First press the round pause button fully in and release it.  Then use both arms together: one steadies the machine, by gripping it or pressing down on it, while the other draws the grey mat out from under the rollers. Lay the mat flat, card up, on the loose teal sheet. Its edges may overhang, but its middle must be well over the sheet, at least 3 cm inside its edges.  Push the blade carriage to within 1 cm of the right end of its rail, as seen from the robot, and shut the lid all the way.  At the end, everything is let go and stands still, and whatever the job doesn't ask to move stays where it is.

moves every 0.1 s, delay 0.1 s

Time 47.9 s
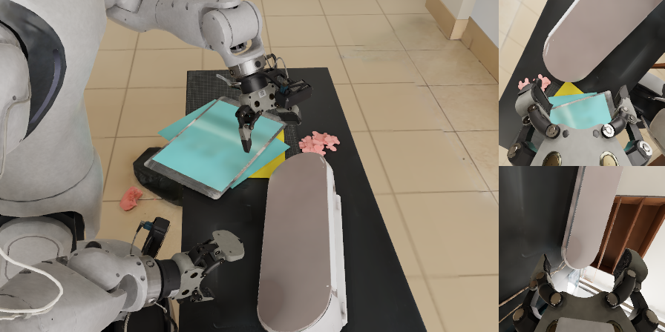C544 R497674366578544545539410522119e439587285 L515665435534585459423499436120e435622512

L500498502
hold
hold
hold
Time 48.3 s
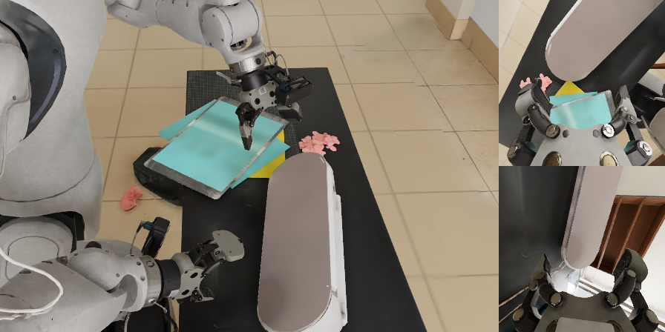C544 R497674366578544545539410522119e439587285 L515664436534585459423500436120e436620514

hold
hold
hold
hold
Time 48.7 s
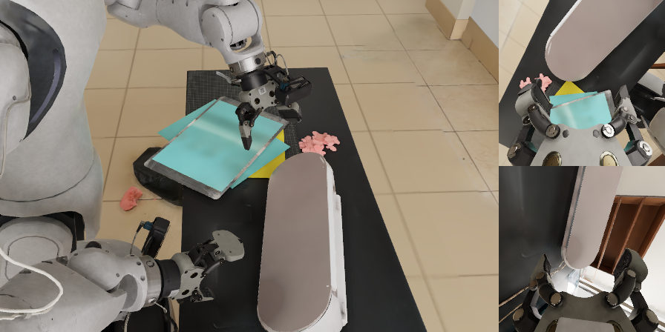C544 R497674366578544545539410522119e439587285 L515664436534585459423500436120e436620514

hold
hold
hold
hold
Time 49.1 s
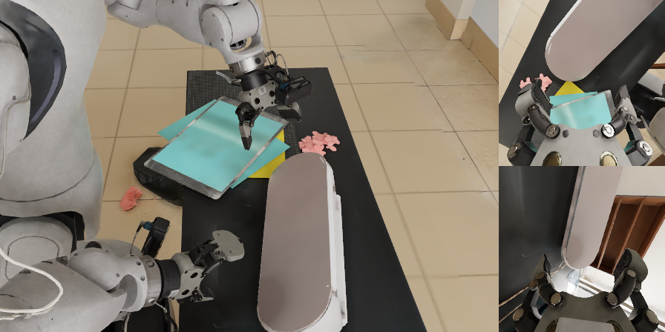C544 R497674366578544545539410522119e439587285 L515664436534585459423500436120e436620514

hold
hold
hold
hold
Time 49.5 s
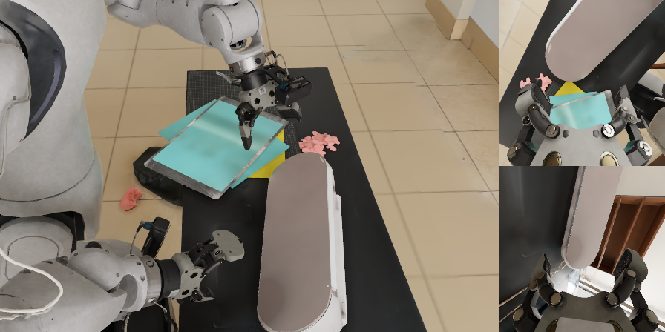C544 R497674366578544545539410522119e439587285 L515664436534585459423500436120e436620514

done
